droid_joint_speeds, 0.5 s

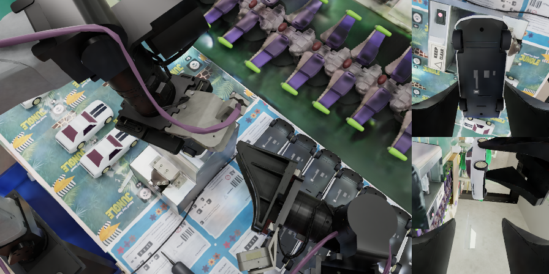R joints 34 112 67 44 -71 -99, 331 88 230, -26 97 -1, -12 -2 99, 57. L joints -18 91 102 -83 14 57, 292 207 242, 19 -31 -93, -96 -25 -11, 52. Camera 150 -3 758, 29 27 -92, 68 -74 0

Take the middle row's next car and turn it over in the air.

[0.03, 0.01, 0.01, 0.02, 0.03, 0.02, 0.35, 0.00, 0.00, 0.00, 0.00, 0.00, 0.00, 0.58]
